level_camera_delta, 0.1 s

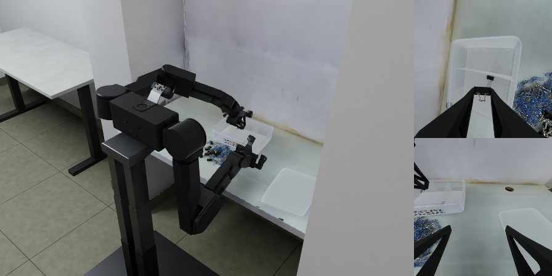R 228 1094 1461, 61 36 71, 76 -1 -65, 99. L 183 1091 1709, 50 86 15, -42 39 -82, 31. Camera 1214, 0 56 83, 100 0 0

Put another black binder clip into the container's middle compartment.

R500500500500500500499 L512521523503499499469
